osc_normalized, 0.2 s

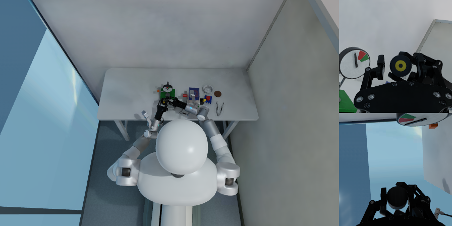R 530 81 176, 37 93 -1, -3 0 -100, 31. L 514 108 176, 74 -31 60, -65 -56 52, 46. Camera -165 26 1303, 46 3 -89, 7 -100 0

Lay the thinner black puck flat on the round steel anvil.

[0.000, 0.000, 0.000, 0.000, 0.000, 0.000, 0.44, -0.060, 0.021, -0.046, 0.001, 0.000, -0.002, -0.32]
